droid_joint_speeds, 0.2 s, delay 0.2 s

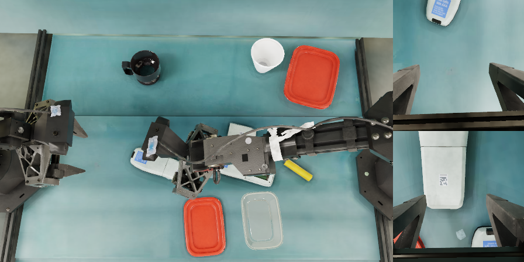R joints 1 25 3 -7 46 23, 9 32 50, 8 26 -96, 95 -30 0, 58. L joints 2 -44 56 0 50 0, 10 240 157, 2 -46 -89, -100 -4 0, 66. Camera -144 7 835, 29 1 -96, 2 -100 0

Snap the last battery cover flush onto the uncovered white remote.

[-0.20, -0.28, 0.46, 0.14, -0.20, -0.40, 0.13, 0.00, 0.00, 0.00, 0.00, 0.00, 0.00, 0.01]
